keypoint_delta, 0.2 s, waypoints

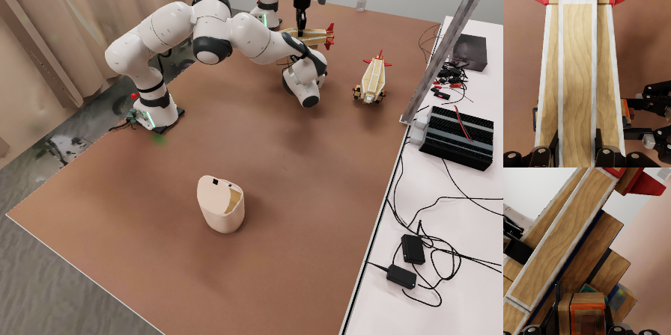R 201 715 1244, -2 1 100, 59 81 1, 47. L 206 624 1306, 2 100 0, 3 0 -100, 32. Camera 848, -3 78 62, 100 3 0

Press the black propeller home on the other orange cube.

R495503500518538500487458499 L500500500499500532501500468
